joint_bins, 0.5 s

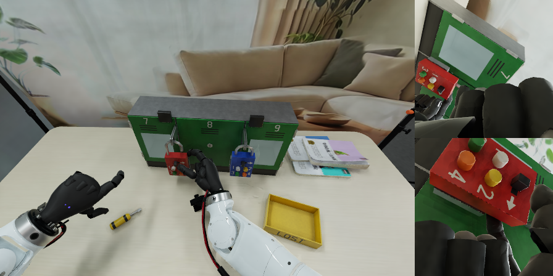R joints -65 -83 31 -53 -5 -22 -46, 533 72 135, 31 91 28, -95 29 11, 45, tips -15 -125 196, -12 -178 194, -20 -127 109, -5 -129 101, 11 -124 92. L joints 111 -33 -81 -100 97 10 37, 436 286 166, 68 -19 -71, 60 -41 69, 94, tips -63 75 188, -55 183 194, -34 122 110, -15 126 105, -3 128 97. Camera 161 -12 613, 71 1 -70, 0 -100 -1

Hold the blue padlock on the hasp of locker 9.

124 135 128 113 128 141 128 127 128 128 128 128 128 128 128 128 128 128 128 128 128 128 128 128 128 128 128 128 128 128 254 128 128 128 128 128 128 128 128 128 128 128 128 128 128 128
